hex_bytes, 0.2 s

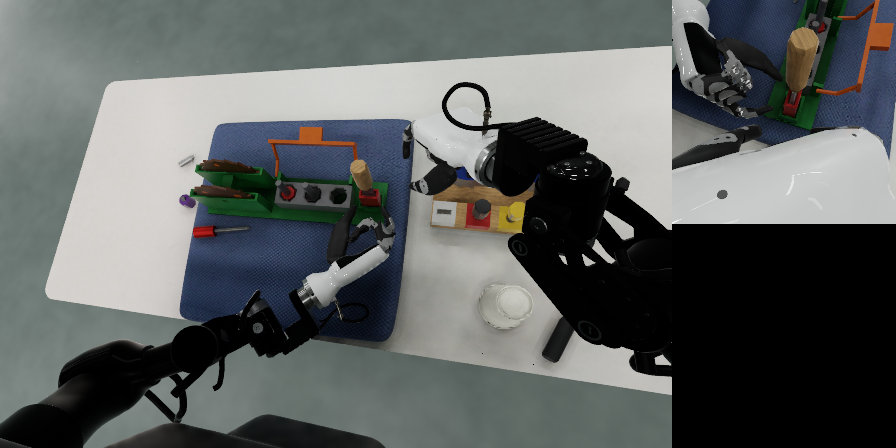R -4 539 217, -64 76 -10, -18 -2 98, 39, tips -36 117 223, -30 171 204, -40 120 159, -60 125 150, -80 130 142. L -77 630 192, 13 34 93, 99 0 -14, 41, tips 36 116 225, 31 173 207, 41 123 159, 61 128 151, 82 135 145. Camera 745, -20 95 25, 98 20 0

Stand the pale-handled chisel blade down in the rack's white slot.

85D81E8427FC85A82088D8008008008008008008008008008008008008008008008078057FB7FE7FD803826800800800800800800800800800800800800800800800
